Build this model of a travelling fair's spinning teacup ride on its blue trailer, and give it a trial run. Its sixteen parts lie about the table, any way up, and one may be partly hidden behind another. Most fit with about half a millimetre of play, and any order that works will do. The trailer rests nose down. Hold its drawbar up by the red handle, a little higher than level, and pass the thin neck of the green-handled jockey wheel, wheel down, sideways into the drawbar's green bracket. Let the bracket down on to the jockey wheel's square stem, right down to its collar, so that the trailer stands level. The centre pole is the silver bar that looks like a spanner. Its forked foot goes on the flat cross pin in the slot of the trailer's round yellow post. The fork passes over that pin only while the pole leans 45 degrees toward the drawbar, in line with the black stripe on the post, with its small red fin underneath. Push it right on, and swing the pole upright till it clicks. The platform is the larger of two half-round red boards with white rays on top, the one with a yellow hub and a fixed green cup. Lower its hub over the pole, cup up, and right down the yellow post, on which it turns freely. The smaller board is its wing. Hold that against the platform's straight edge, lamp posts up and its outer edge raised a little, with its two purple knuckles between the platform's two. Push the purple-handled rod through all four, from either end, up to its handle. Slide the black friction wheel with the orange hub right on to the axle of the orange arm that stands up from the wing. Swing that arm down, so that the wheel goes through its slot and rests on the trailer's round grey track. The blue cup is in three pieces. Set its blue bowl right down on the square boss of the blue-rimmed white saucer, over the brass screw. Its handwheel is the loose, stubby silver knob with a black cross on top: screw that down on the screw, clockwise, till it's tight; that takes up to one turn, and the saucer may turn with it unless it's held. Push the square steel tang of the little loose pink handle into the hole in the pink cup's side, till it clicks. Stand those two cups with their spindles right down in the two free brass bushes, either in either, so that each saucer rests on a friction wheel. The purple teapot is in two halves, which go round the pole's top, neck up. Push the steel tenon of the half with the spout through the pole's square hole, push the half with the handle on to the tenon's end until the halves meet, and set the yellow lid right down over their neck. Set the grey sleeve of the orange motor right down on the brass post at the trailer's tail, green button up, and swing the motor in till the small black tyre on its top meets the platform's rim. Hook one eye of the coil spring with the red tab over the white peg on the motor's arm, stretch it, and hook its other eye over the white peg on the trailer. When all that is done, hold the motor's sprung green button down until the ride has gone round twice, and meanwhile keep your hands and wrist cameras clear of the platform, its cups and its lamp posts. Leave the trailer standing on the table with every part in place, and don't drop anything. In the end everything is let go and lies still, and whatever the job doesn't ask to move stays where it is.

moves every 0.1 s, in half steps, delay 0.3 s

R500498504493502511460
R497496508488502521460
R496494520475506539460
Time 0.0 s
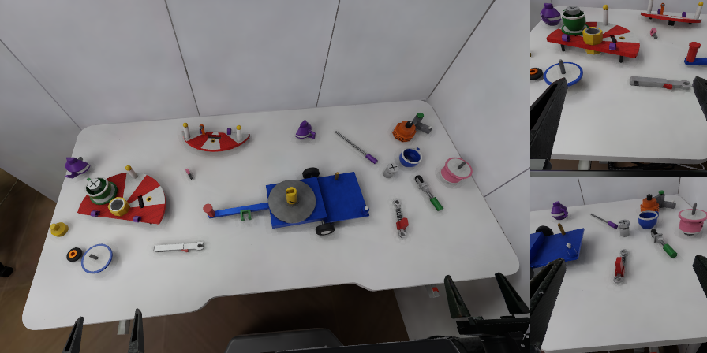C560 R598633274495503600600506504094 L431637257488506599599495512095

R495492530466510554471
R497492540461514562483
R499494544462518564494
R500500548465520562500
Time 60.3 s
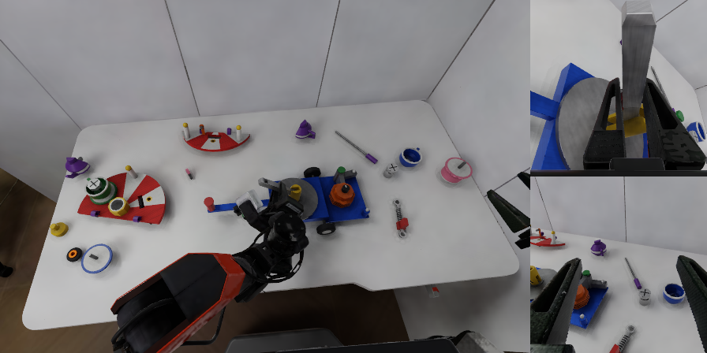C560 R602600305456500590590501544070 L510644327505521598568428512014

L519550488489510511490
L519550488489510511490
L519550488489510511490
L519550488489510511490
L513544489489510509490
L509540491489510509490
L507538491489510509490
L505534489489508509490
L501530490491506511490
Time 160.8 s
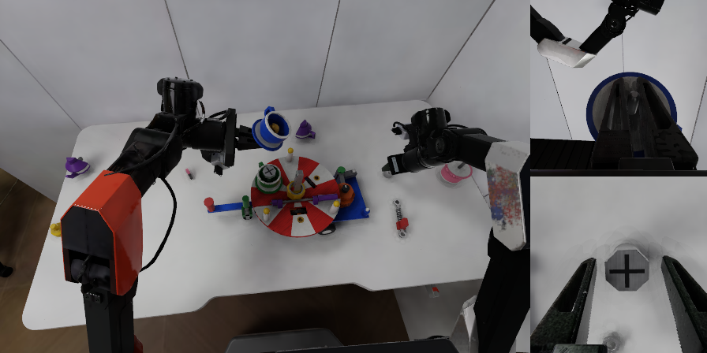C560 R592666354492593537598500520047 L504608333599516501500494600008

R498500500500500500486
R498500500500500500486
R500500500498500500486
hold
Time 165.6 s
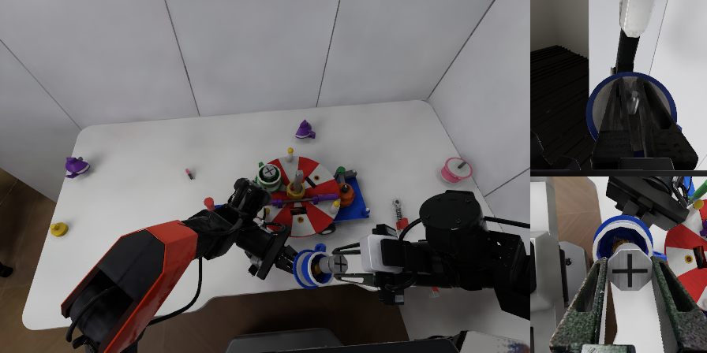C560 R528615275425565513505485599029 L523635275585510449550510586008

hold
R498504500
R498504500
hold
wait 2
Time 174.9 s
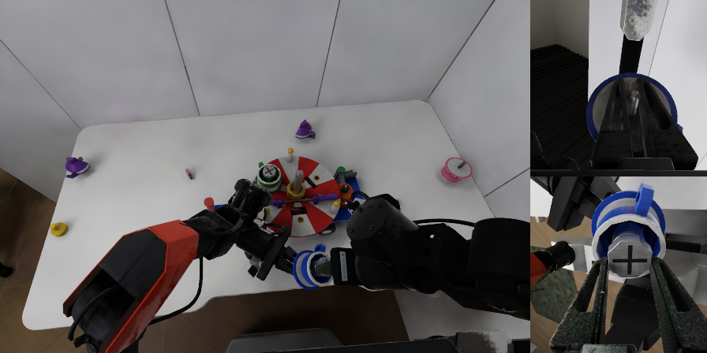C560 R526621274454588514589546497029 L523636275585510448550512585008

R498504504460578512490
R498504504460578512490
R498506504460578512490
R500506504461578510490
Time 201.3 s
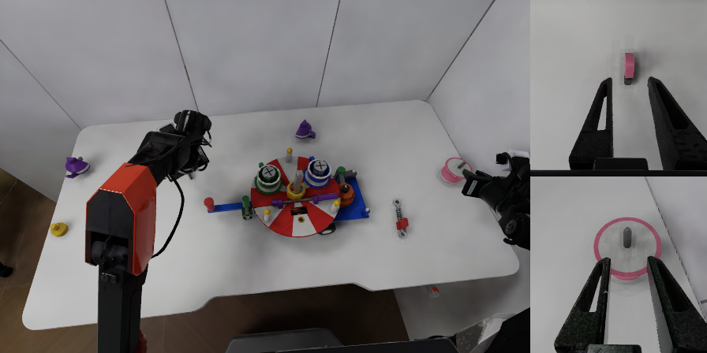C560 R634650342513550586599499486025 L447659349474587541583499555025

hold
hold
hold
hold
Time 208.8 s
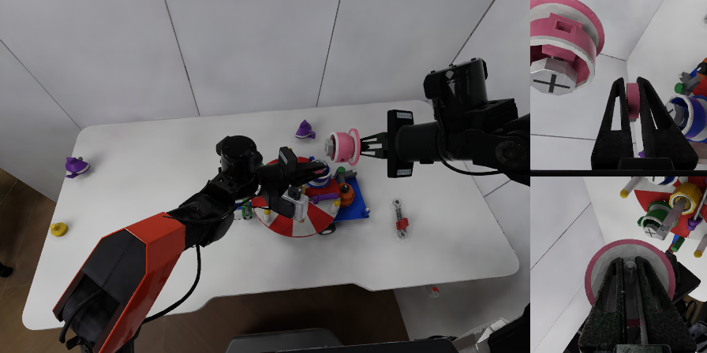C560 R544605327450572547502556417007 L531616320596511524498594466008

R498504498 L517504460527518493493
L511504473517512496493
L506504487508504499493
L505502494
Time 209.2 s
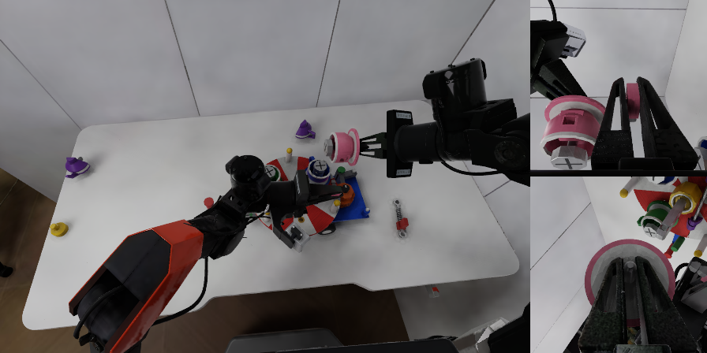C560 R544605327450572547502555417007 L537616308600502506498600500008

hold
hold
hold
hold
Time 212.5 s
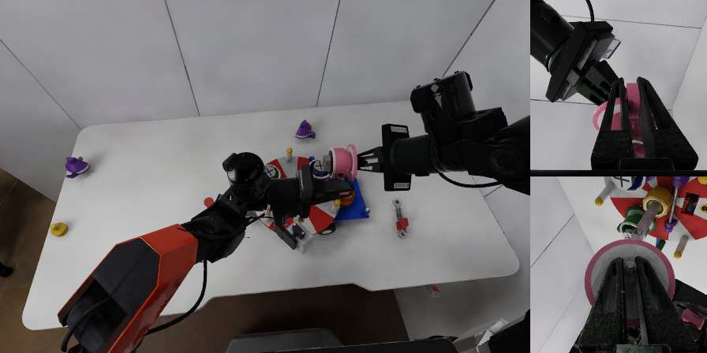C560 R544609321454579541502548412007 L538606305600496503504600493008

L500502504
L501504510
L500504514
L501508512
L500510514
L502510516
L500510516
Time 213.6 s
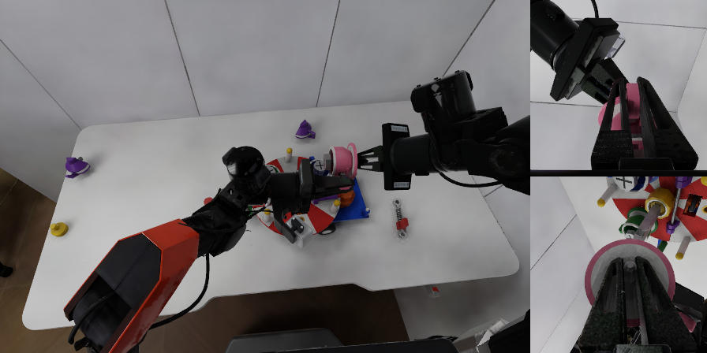C560 R544609322455578543502548413007 L538605306600495501505600495008

R497502494
R497502494
R498502496 L502502504
L501504506
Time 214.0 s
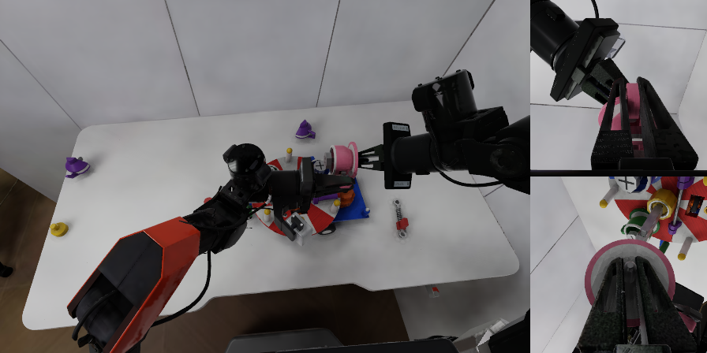C560 R544609322455578543501548412007 L539605307600495499505600495008

L502504498
L503506492
L502506486498496502493
L500504482
L500502484
R502498504 L500502486498500500493
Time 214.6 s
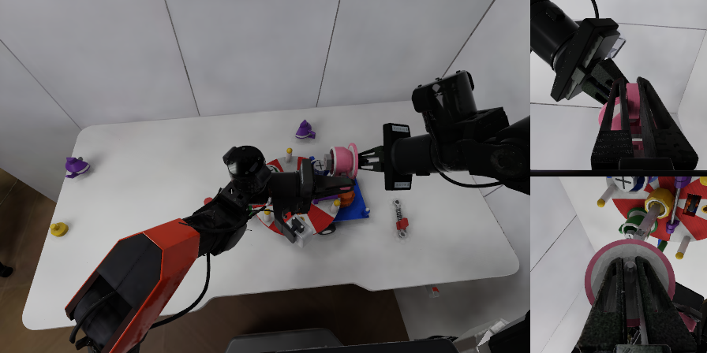C560 R544609321454579542501548412007 L539605306600495501505600495008

R503498506 L501502490
R503498506 L503502490
R503500506 L502500500
R503500506 L501502510
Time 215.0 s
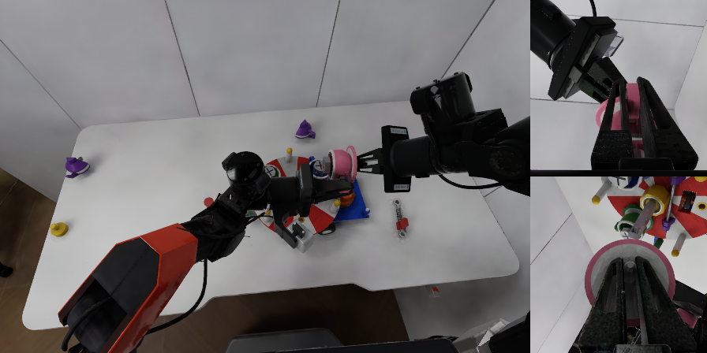C560 R543609320454579541502547412007 L538606305600496503505600493008

R503500506 L501504510
L502506504
L500506502
L500506500
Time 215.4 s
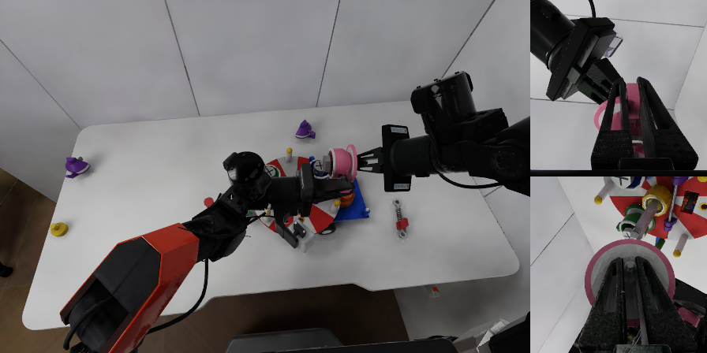C560 R543609321454578542502548412007 L539606305600495503505600494008

L500504500
L500504500
hold
hold
hold
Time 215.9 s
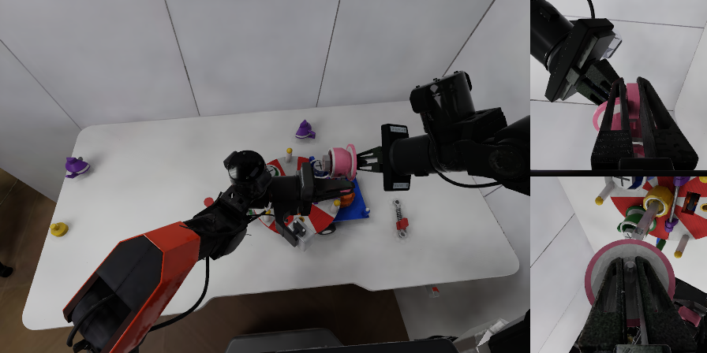C560 R543609321454578542502548412007 L539606306600495502505600494008

L501520492
L504538486498502502493
L505556474
L504560464498504502493
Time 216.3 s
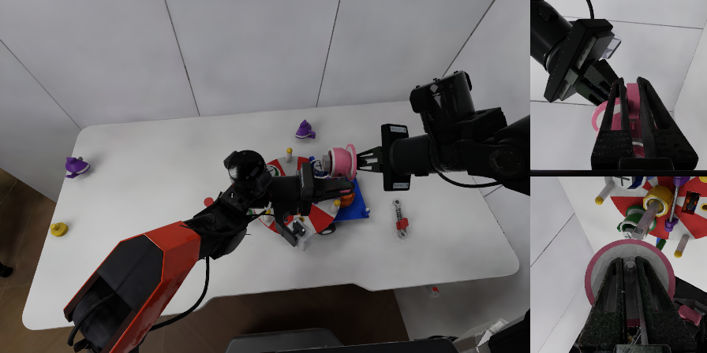C560 R543609321454578541502548412007 L539607306600495502505600494008

L504548466
L505532474
L504514486
L503504490
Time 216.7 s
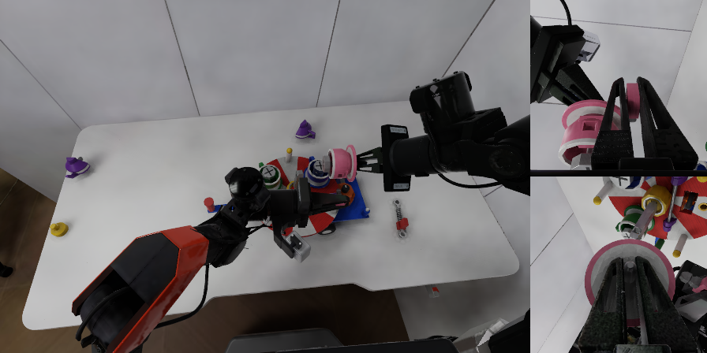C560 R543609321454579541502547412007 L538616302600496501504600492008

L503498492
L503498494
L503498494
L503496494
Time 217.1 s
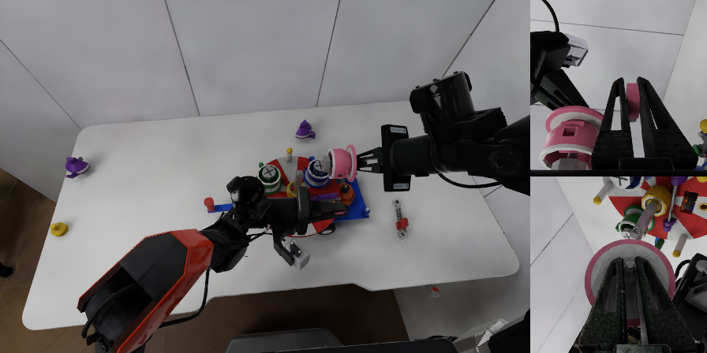C560 R543609321454579541502547412007 L538619301600496501504600492008

L503498494
L502498496
hold
hold
hold
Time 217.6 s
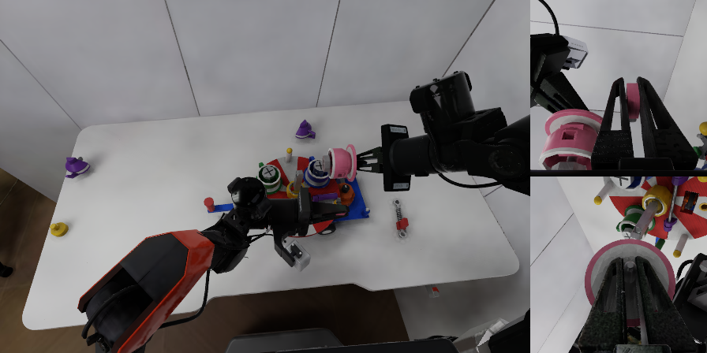C560 R543609321454579541502547412007 L539619300600496501504600492008

L499482506
L497466512500496500493
L494440515
L490424517
L490438519502498498493
L492462521
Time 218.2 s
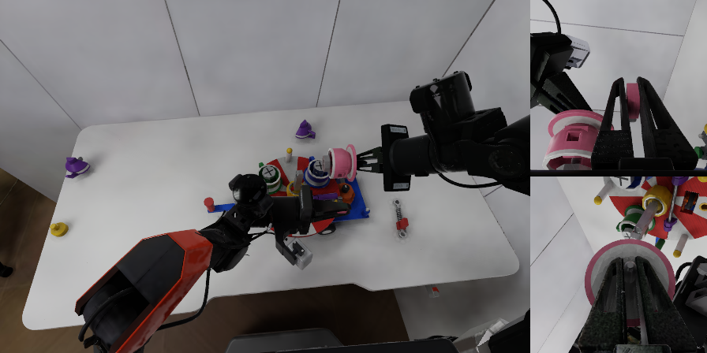C560 R543609321454579541502547412007 L539616301600497501503600491008

L494486513
L497498508
L498504504
L500504502
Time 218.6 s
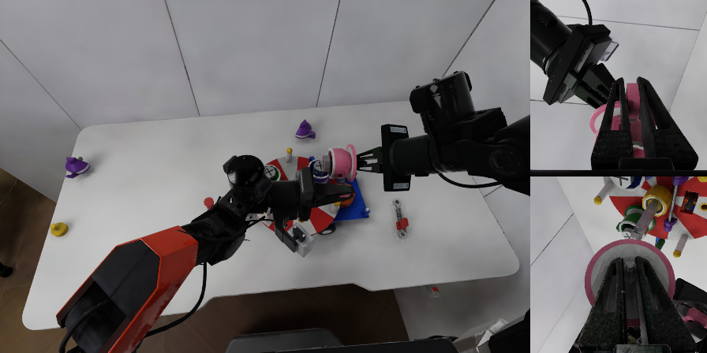C560 R543609321454579541502547412007 L538607304600496503504600492008

hold
hold
hold
hold
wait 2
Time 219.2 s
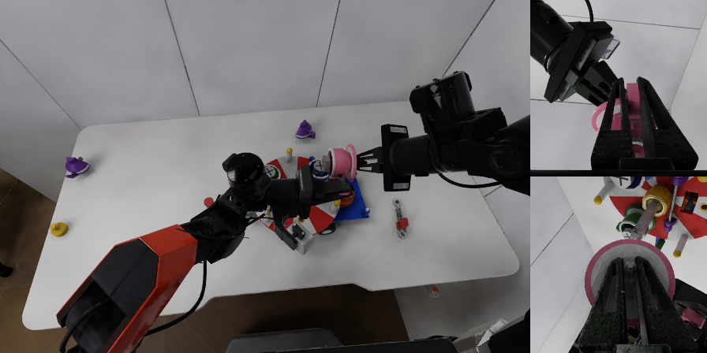C560 R543609321454579541502547412007 L538607304600496503504600492008

L498498500
L498496500500498500493
L496494498
L496494498
L498492498
L498494498
L498496498
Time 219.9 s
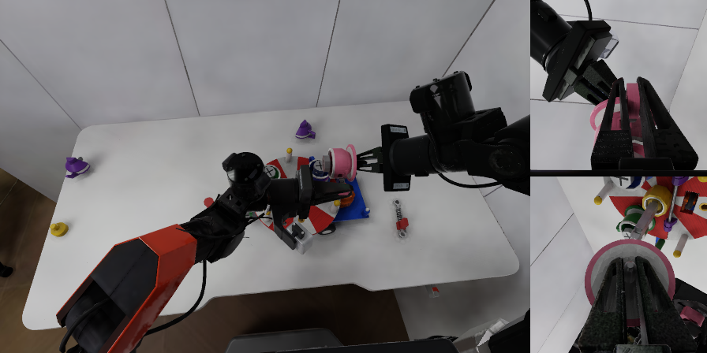C560 R543609321454579541502547412007 L538607304600497503504600492008

L500496498
hold
hold
hold
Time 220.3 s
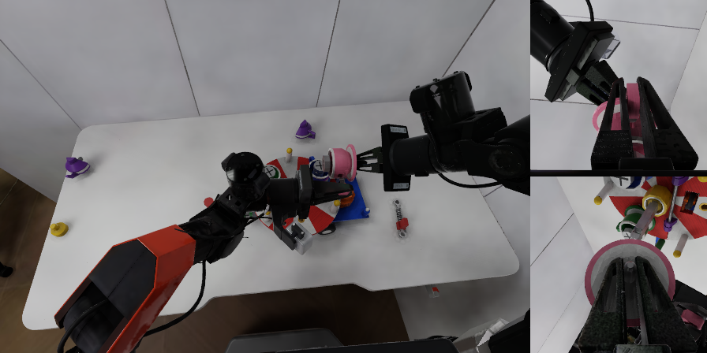C560 R543609321454579541502547412007 L538606304600497503504600492008

hold
hold
hold
L500504504
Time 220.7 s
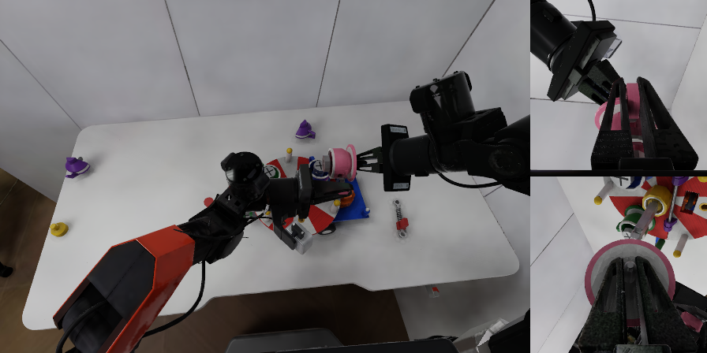C560 R543609321454579541502547412007 L538606304600496503504600492008

L499506508
L501506512
L500506516
L500506514
L500506514
L500508516
L500506514
L500508516
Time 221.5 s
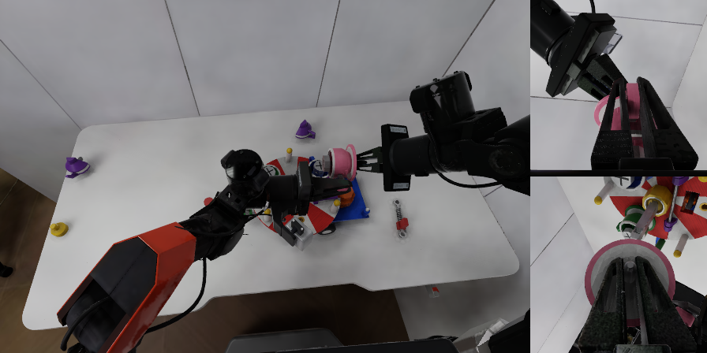C560 R543609321454579541502547412007 L537606306600496504504600492008

L500508518
L500506516
L498508518
R498502496 L497508522
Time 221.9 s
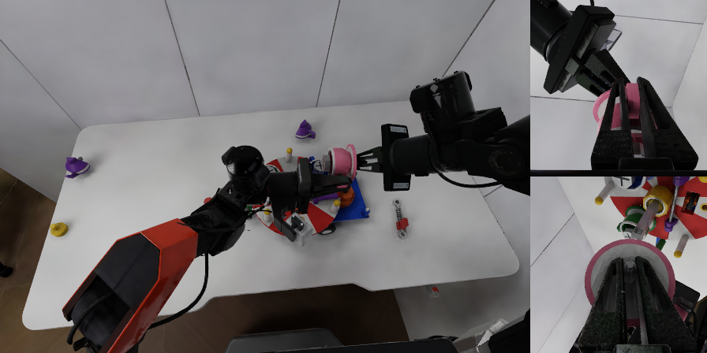C560 R543609321454578542502548412007 L538606308600496503504600492008

L498508518
L499506512
L499506510
L499506508
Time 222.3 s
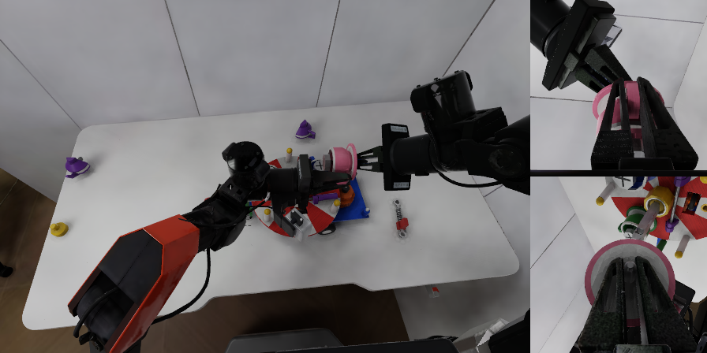C560 R543609321454578542502548412007 L538606310600496503504600493008

L499506508
L497506508
L497506508
L497506508
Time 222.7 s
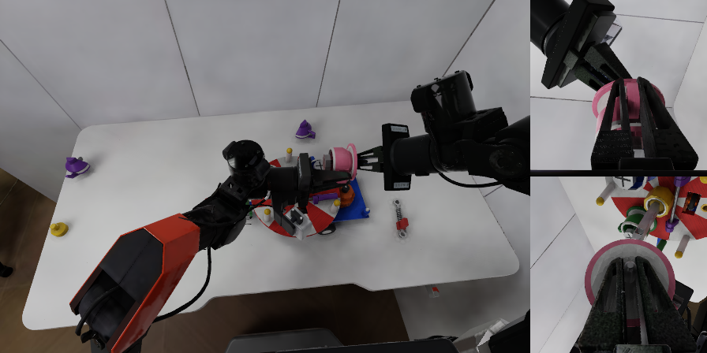C560 R544609321454578542502548412007 L538606310600496502504600492008

L497506506
L497504506
L500500500500500500493
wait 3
L500504500500500500514
L502504500500500500511
L486502498500502500508
L473498493
L453496493
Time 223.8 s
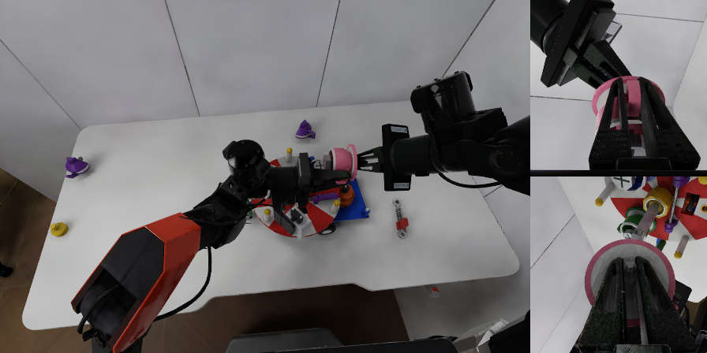C560 R544609321454579542502548412007 L538607311600496503504600492014

L445492492
L455490491
L471486489
L488482484504504496500
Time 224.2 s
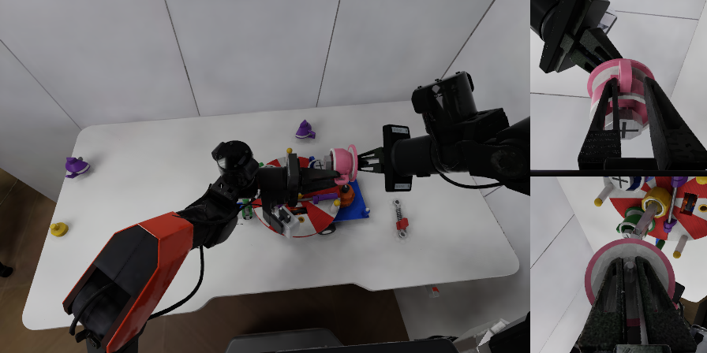C560 R544609321454579541502547412007 L532609312600497503503600491018

L498484482504504498500
L504486482504506498500
L506486483504506498500
L506488483504506498500
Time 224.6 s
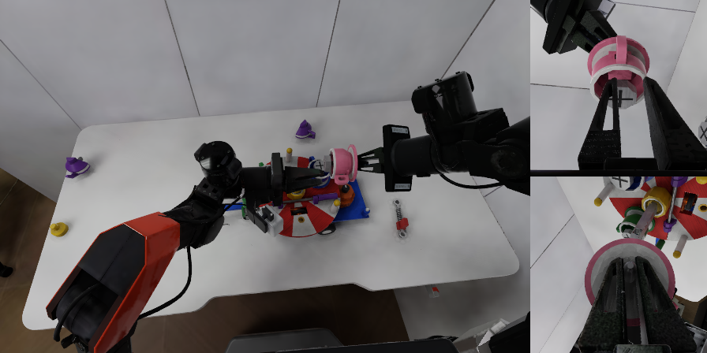C560 R544609321454579541502547412007 L526609313600497505503599490018

L506490483502506498500
L506490487
L505494491
L503496494
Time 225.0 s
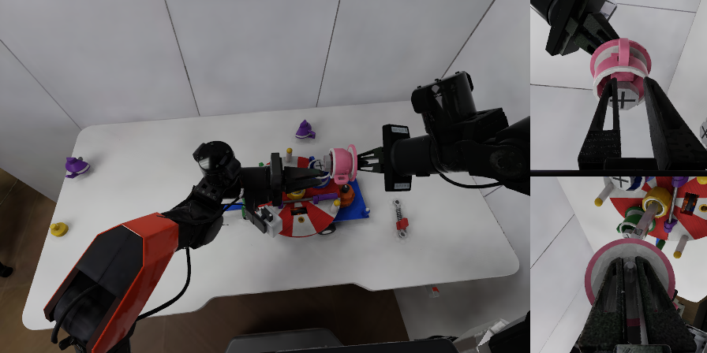C560 R544609321454579541502547412007 L526609312600497504503600491018

L502498496
hold
hold
hold
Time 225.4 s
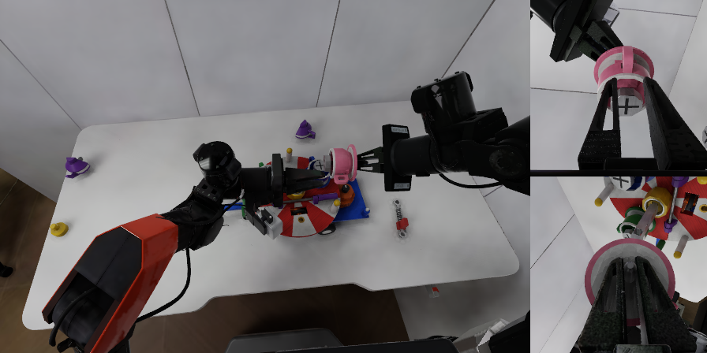C560 R544609321454579541502547412007 L526608311600497503504600491018

hold
R484498496501490506493 L482496496492496501540
R471498493503480510493 L467490492484492502540
R444496481504460521493 L432476482471484505540
R425494473507446531493 L404462475463476506525
R416494474506444533493 L402454473467476504512
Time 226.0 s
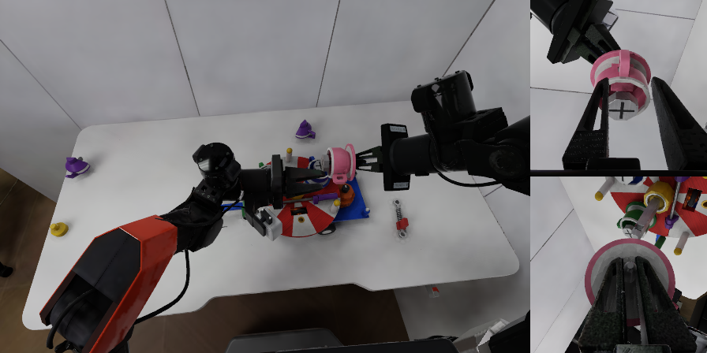C560 R542609321450577540504549413007 L525608310600497503503599487040

R421498473507444531493 L415450472476478501500
R432498478505452527493 L440464479486484500500
R446500482503462523493 L457474485492490501500
R465502488500476514493 L477486493496494500500
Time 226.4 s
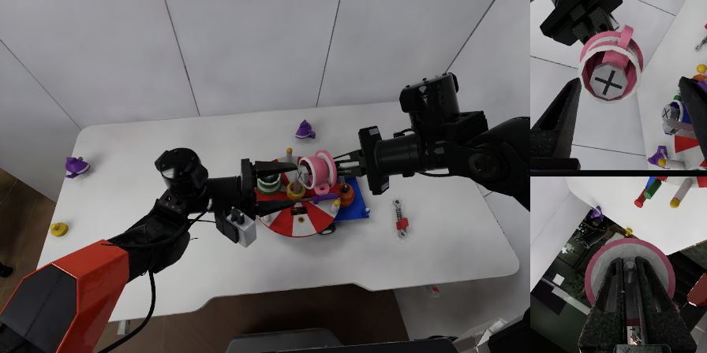C560 R527606316424562521525557422007 L512605306599504515502593463074

R479502492499484508493 L488494499
R491500495500492504493 L496500502
R496500498
hold
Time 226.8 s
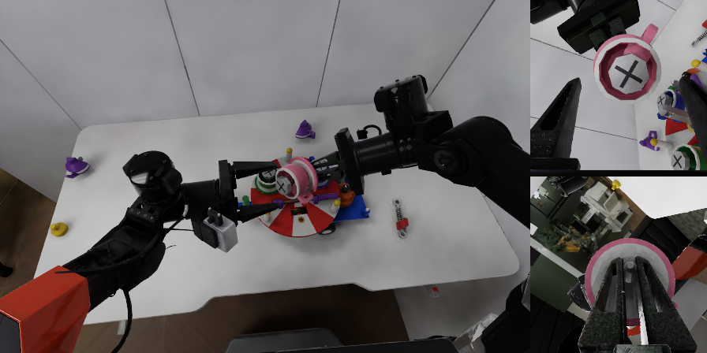C560 R517606313414550503534563430007 L505601303598505520504590457074

hold
hold
hold
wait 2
L512502503
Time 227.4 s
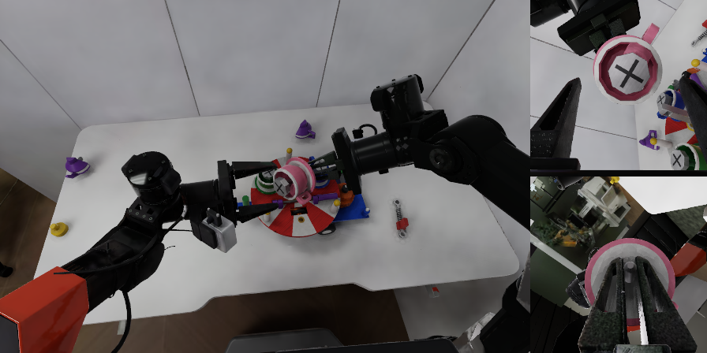C560 R516606313413549501535564431007 L505601303598505520504590457074

L523506509
L541506511
L553510512
L553510508
L546512505
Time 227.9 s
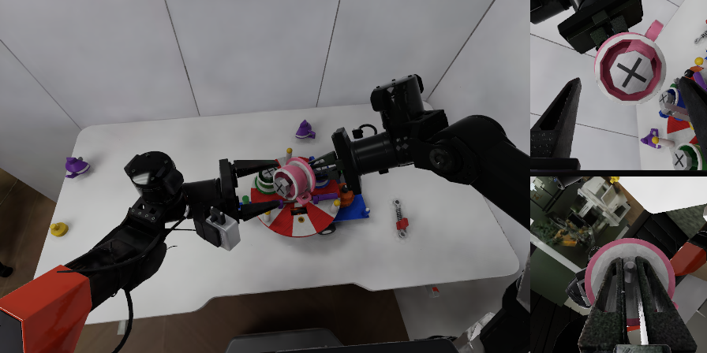C560 R516606313413549501535564431007 L506601305597505522505591458074

L534510504
L524508503
L514506500
L508504499
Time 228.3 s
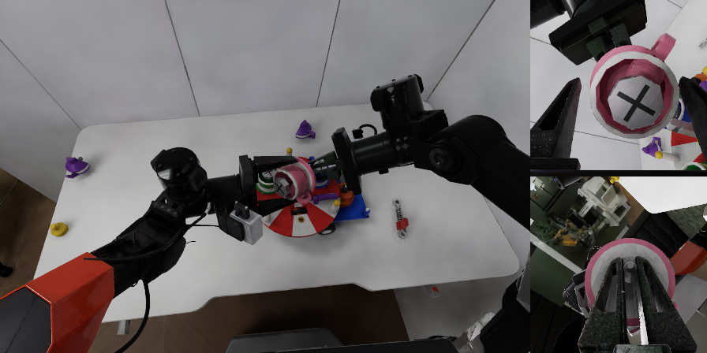C560 R516606313413549501535564431007 L514602307597505522505591458074

L504502498
hold
L504502500
L504502500
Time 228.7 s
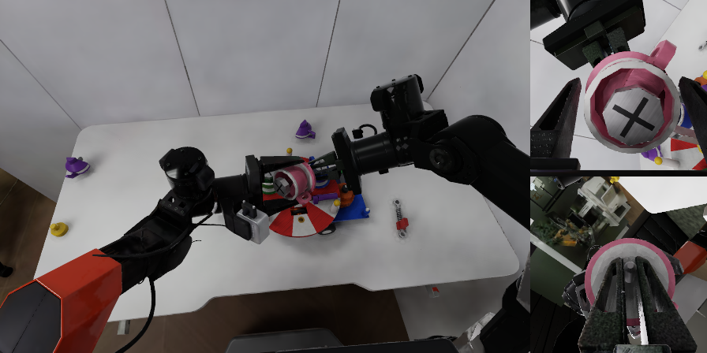C560 R516606313413549501535564431007 L516602307598505521505590458074

hold
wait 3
L500500500500500500469
L500502500500500502469
L500500500500500502480
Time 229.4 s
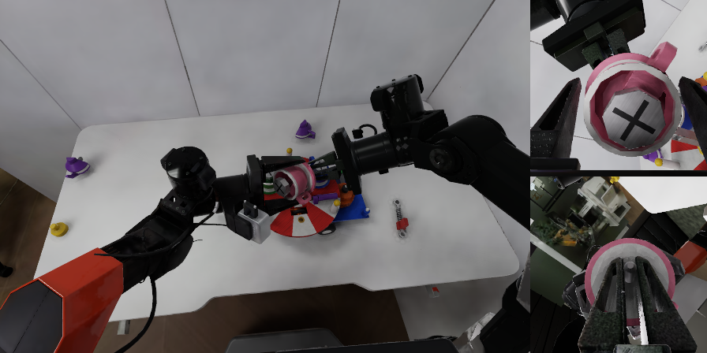C560 R516606313413549501535564431007 L516602307598505521504590458074

L498502498500502500486
L498502498500500500486
L498500500500500500486
hold
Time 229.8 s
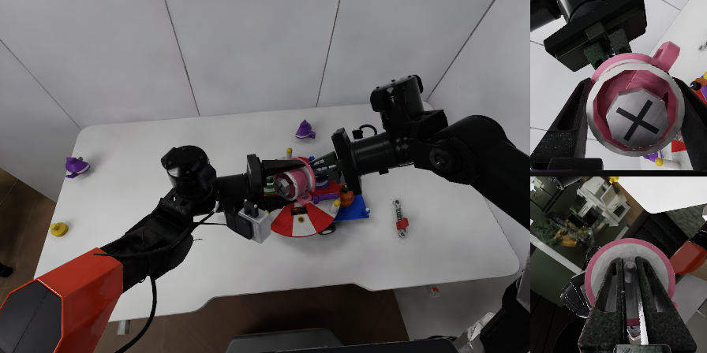C560 R516606313413549501535563431007 L516602307598505521504590458057

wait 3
R500498500500500500514
R500498500500500500511
R500500500500500500508
hold
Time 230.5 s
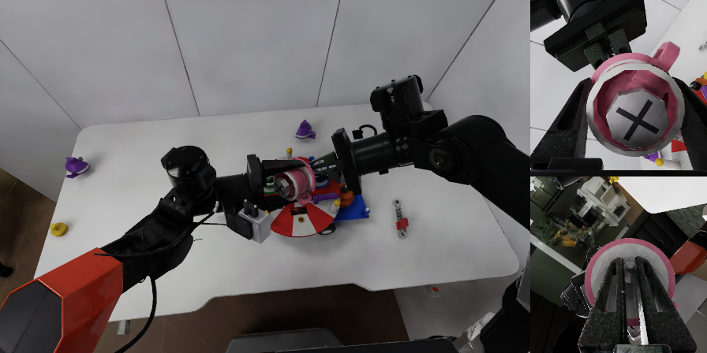C560 R516606313413549501535563431008 L516602307598505521504590458057

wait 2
R516492502
R532484502500502500500
R548474504
R556468502
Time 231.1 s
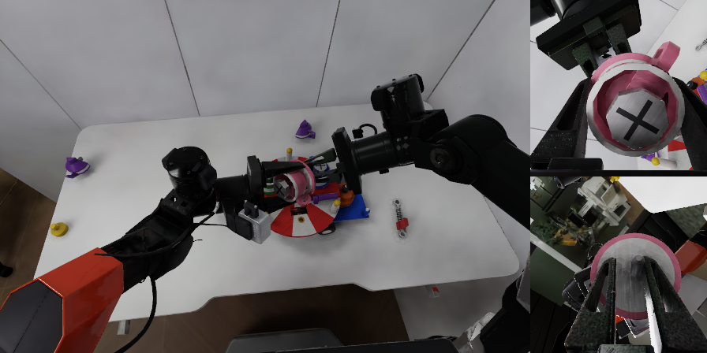C560 R516605312413549500536564431017 L516603307598506521503590456057

R546474505
R530482505
R514492504
R506500503
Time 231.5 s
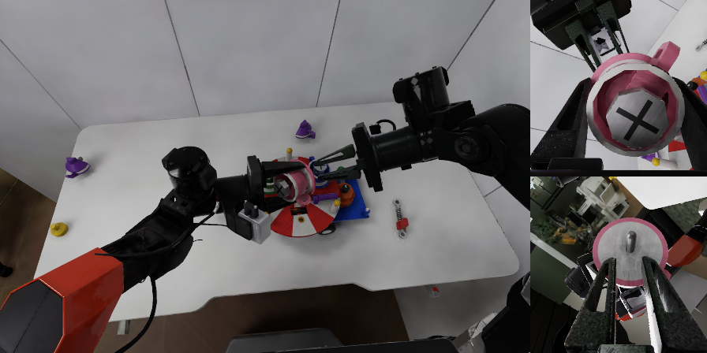C560 R524601312413549500536564431017 L516603307598506520504590457057

R504504502
R502504500
R502504500
hold
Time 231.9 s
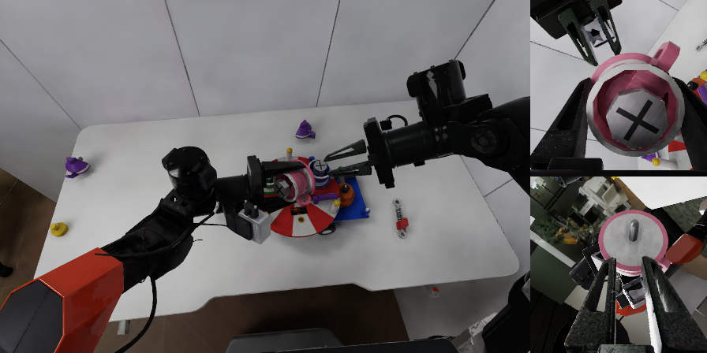C560 R527599312413549501535564432017 L516603307598506520504590457057

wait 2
R517498514510502501500 L504508502492492503490
R531494528522504505500 L506516505481486506490
R568486554547510507500 L512534503460472512490
R597480568567512510500 L516544502446462516490
R621480564576516505500 L521548494442460517490
R631486553579520499500 L521548490442460517490
R633488533580520491500 L523550493441458519490
